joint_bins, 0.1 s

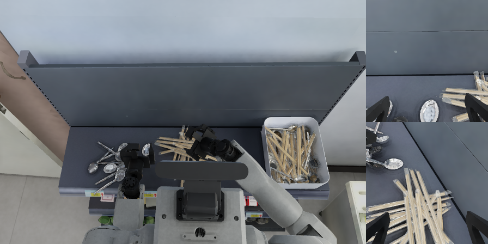R joints -9 -31 37 121 -2 -50 26, 473 18 179, 49 61 -63, 85 -48 20, 89. L joints -30 3 2 -127 5 25 0, 455 232 151, 95 -2 -32, -2 -100 2, 89. Camera -48 19 1330, 46 3 -89, 2 -100 -2

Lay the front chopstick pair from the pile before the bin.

121 123 136 126 120 127 127 253 128 128 128 128 128 128 128 253
